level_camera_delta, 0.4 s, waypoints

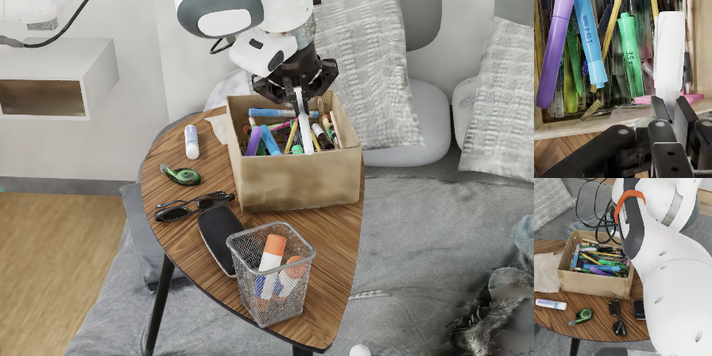R 49 635 1266, 15 90 41, 98 -18 4, 11. Camera 820, 0 52 86, 100 1 0

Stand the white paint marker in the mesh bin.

R462478340548500515489
